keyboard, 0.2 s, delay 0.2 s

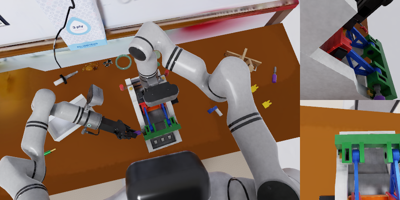R 6 825 219, 6 98 -18, -95 0 -32, 20. L -63 858 97, 84 50 -24, 23 -70 -67, 16. Camera 975, 0 97 25, 100 0 0

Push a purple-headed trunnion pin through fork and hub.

R> x20 L> d6 w2 x16
